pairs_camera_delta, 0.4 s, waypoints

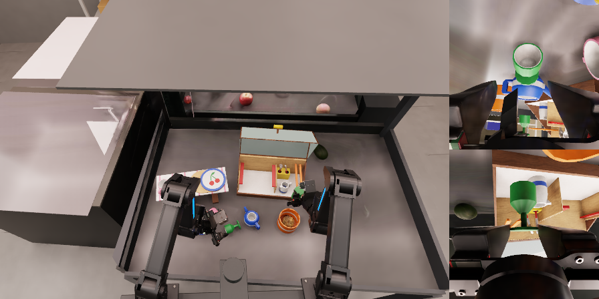R 335 189 1168, -16 -38 91, -99 10 -13, 42. L -6 348 1159, 69 23 69, -36 -71 61, 62. Camera 1219, -2 -57 -82

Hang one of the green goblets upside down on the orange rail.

R: position x=+6 y=-4 z=+9 rotation rx=+2.5 ry=+4.9 rz=+1.4 grip=-14 | L: position x=-6 y=+6 z=+8 rotation rx=+3.4 ry=-3.6 rz=+3.0 grip=+1
